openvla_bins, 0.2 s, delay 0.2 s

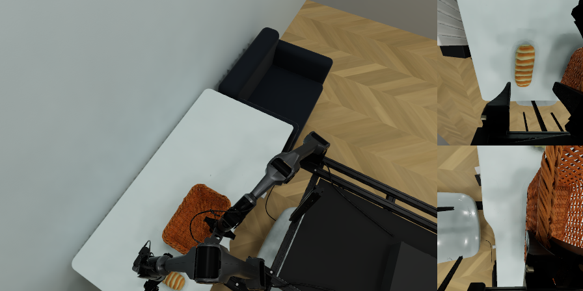R -19 372 1155, -31 48 82, -84 -55 1, 12. L -216 500 1044, 1 51 86, 50 -75 44, 86. Camera 1280, 0 -50 -86

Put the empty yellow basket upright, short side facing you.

128 128 128 128 128 128 0 128 128 128 128 128 128 221
